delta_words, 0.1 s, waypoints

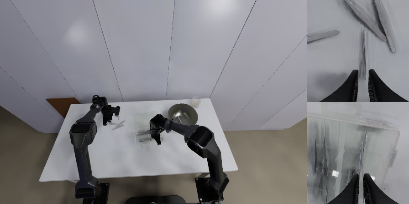R -7 853 383, -9 100 3, 33 6 -94, 6. L -329 856 517, -1 100 0, -2 0 -100, 11. Camera 913, -1 78 62, 100 1 0

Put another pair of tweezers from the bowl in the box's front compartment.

R left 2 up 4 away 4 tipaway 1 cw 1 close 6 L right 1 tipaway 0 close 1
